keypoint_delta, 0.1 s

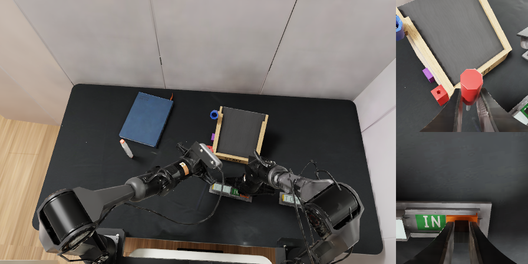R 176 983 214, -1 100 -9, 97 -1 -24, 13. L 43 849 302, 61 59 52, 66 -2 -75, 14. Camera 1012, 1 91 41, 100 -1 0

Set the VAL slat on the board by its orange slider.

R501458513518500512492500518 L506485552477512514494510493
